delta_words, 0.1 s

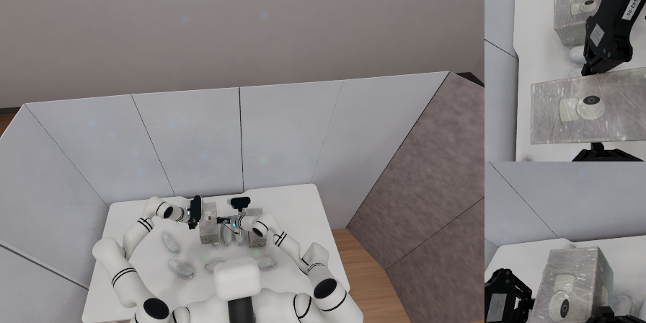R -135 1126 562, -58 69 42, 81 46 36, 0. L -239 1119 550, 21 93 31, 6 31 -95, 0. Camera 1291, -2 78 63, 100 2 0

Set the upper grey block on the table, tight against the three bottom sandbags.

R left 49 down 14 near 8 ccw 1 tipleft 2 L left 28 down 19 near 3 tipright 2
